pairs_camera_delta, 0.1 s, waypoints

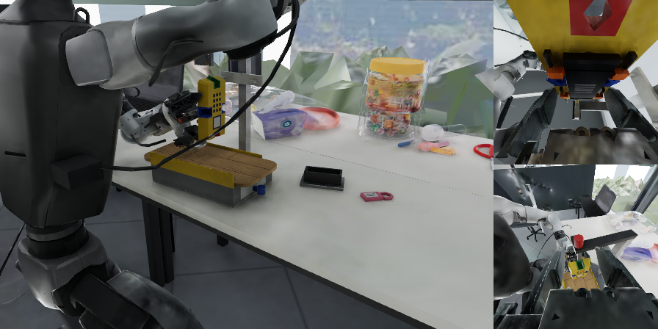R -49 -241 703, -62 6 78, 76 -24 61, 43. L -72 -137 774, 73 -26 -63, 56 -29 77, 64. Camera 359, 0 -92 -38

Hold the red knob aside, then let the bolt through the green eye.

R: position x=+0 y=+1 z=+0 rotation rx=-0.1 ry=+0.7 rz=-0.4 grip=+1 | L: position x=-2 y=-7 z=-3 rotation rx=+0.0 ry=-0.2 rz=-1.0 grip=-41
